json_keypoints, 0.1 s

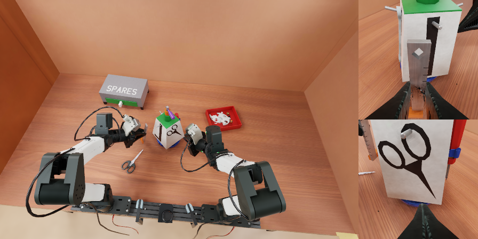R 301 -60 109, 51 70 -51, 81 -59 -1, 0. L 301 140 131, 47 -75 -47, -84 -54 2, 17. Camera -132 -47 920, 55 3 -83, 9 -100 2
{"right": {"points": [239.8, -143.5, 170.4, 292.6, -54.1, 109.5, 308.7, -66.0, 109.3]}, "left": {"points": [245.0, 229.7, 186.4, 285.8, 129.8, 130.8, 317.1, 149.8, 130.3]}}

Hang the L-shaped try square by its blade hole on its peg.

{"left": {"points": [247.4, 228.1, 192.1, 293.7, 130.8, 138.1, 312.4, 142.2, 138.0]}}
